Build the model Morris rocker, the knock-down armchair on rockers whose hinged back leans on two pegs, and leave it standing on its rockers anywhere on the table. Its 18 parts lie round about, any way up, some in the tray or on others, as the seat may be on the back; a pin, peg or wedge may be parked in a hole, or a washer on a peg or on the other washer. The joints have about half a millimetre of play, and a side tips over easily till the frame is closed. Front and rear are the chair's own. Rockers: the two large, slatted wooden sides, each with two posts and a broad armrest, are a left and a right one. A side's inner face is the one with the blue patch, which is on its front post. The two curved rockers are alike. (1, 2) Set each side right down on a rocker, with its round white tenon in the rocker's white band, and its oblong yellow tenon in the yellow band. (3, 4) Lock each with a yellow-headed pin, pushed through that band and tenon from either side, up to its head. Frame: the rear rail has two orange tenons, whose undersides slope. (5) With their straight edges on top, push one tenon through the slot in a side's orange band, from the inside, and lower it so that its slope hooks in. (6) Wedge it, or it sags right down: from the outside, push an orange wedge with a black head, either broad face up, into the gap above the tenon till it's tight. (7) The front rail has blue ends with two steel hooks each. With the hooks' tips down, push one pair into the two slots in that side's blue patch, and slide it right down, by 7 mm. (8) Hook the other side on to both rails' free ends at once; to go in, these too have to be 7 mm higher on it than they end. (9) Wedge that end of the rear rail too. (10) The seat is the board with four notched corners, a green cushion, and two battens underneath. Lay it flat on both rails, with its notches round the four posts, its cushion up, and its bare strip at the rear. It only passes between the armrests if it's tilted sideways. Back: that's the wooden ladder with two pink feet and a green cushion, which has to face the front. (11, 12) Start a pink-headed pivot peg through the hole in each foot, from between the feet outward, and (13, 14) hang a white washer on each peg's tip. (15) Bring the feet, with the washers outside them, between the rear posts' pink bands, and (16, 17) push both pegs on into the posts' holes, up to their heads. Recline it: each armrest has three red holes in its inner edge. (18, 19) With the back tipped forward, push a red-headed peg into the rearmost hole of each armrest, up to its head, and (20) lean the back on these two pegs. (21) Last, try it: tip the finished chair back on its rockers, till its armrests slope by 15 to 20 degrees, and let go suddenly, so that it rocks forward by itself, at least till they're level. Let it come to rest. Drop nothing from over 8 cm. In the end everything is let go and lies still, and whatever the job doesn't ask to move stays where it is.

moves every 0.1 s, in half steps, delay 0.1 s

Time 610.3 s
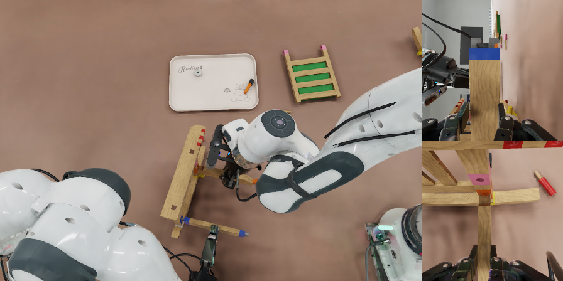C570 R504744311470595495523513596017e599600293 L497737272524508597499600492038e443636262

L488498506
L490500506
L492502504
L494504502
L494504502
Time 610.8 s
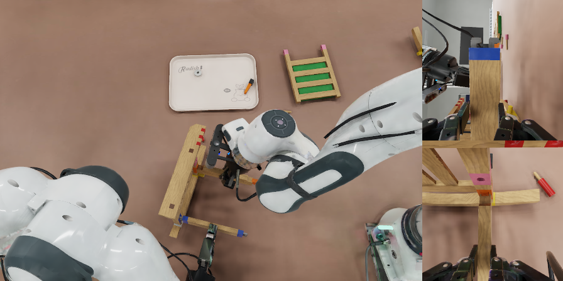C570 R504744311470595495524513596017e599600293 L496737273525509596500600491038e443635263

L494504502
L496504502
L496504502
L496504500
hold
L506500498
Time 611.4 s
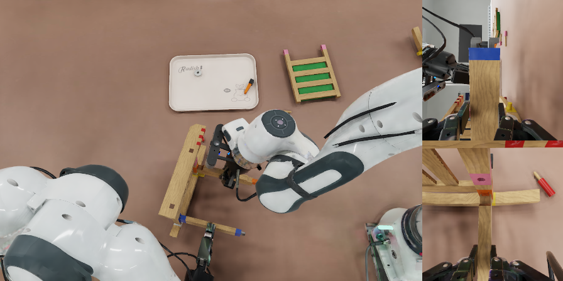C570 R504744311470595495524513596017e599600293 L494737273522510597499600490038e443634263

L510498496
L510498496
L510498496
L508498496
L506498496500504498490
L502498496500506498490
L500498496500506496490
L498498496500508496490
L498500496500508496490
L498502496500508498490
L498504496502506498490
